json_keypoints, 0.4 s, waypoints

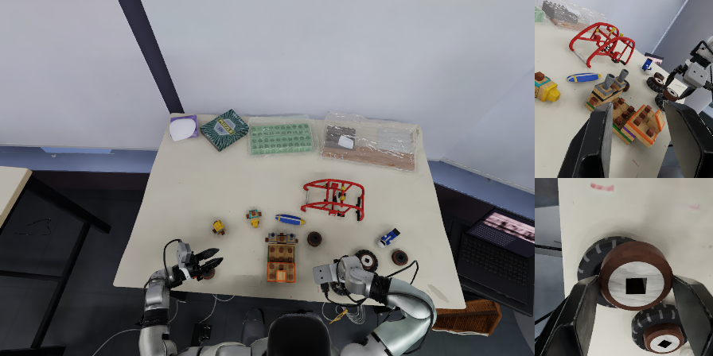R 230 -157 73, 3 1 -100, 99 15 3, 51. L 259 220 175, 48 -88 -7, -75 -45 49, 36. Camera 71 60 1021, 48 2 -88, 4 -100 0
{"right": {"points": [227.0, -158.1, 192.8, 195.4, -162.7, 71.9, 265.4, -152.2, 73.9]}, "left": {"points": [201.5, 324.9, 184.0, 238.2, 207.4, 189.1, 279.7, 232.3, 161.8]}}

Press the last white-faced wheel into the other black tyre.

{"right": {"points": [212.7, -233.0, 195.0, 184.8, -226.1, 74.9, 242.2, -235.9, 75.1]}, "left": {"points": [201.8, 324.9, 183.7, 238.3, 207.3, 188.8, 280.2, 232.5, 161.2]}}
